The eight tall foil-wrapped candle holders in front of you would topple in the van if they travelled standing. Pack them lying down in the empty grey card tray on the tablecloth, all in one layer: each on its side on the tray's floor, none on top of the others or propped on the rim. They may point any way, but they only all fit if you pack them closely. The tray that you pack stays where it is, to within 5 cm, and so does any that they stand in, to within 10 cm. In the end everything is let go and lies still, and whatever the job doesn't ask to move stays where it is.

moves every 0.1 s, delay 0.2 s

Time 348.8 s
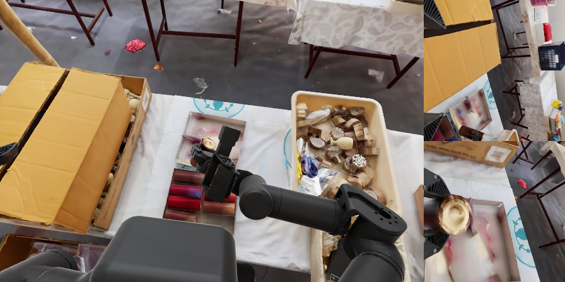C564 R494691334478573565589542483043e586645261 L391620318547559566582499443108e359619211

R504504475493503505490
R506504470492504506490
R507505464491505507490
R504503477494503504490
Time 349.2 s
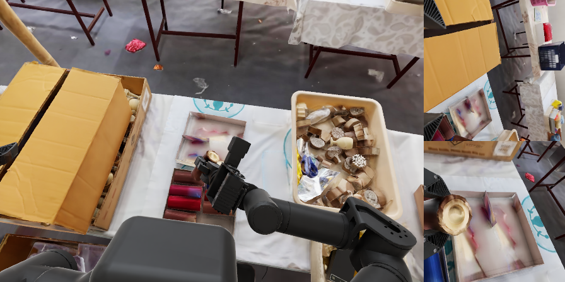C564 R497693322475578558584547473043e590647254 L391620318547559566582499443108e359619211

R504504478493503503490
R506505471490505505490
R505506469490505506490
R506507469490507506490
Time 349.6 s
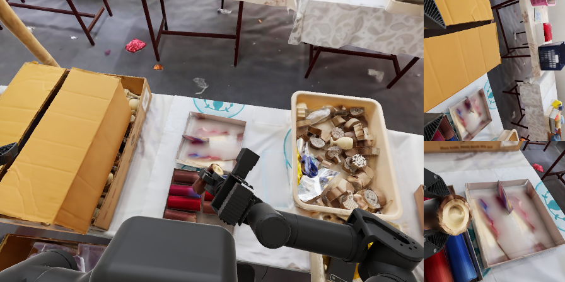C564 R499695311474583549579548462043e593648248 L391620318547559566582499443108e359619211

R507508466488509506490
R504507475491506504490
R503506478490506504490
R505508473487509506490
